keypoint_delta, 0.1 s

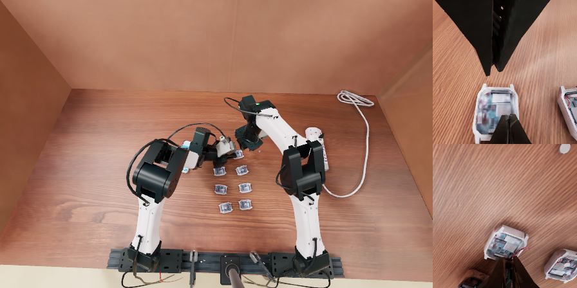R 128 803 417, -14 99 -5, 55 3 -83, 6. L 86 836 396, 87 47 17, 19 0 -98, 0. Camera 859, 2 88 47, 100 -2 0

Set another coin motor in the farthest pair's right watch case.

R485505503496498495490498502 L500505499499502497500502497
